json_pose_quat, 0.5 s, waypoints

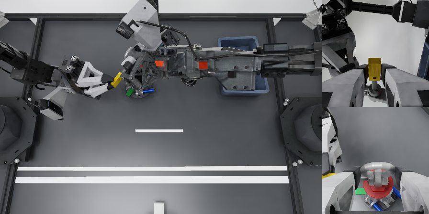R 150 64 215, 44 62 -65, 82 -58 0, 39. L 96 118 175, -21 -95 24, -14 -21 -97, 15. Camera -130 -14 704, 29 1 -96, 0 -100 -1
{"right": {"position": [0.150, 0.064, 0.215], "rotation": [0.192, -0.806, -0.418, -0.372], "gripper": 0.039}, "left": {"position": [0.096, 0.118, 0.175], "rotation": [0.120, -0.038, -0.615, 0.778], "gripper": 0.015}}

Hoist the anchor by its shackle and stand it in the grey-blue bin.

{"right": {"rotation": [0.194, -0.805, -0.417, -0.375], "gripper": 0.000}, "left": {"position": [0.104, 0.112, 0.175], "rotation": [0.120, -0.039, -0.614, 0.779], "gripper": 0.008}}
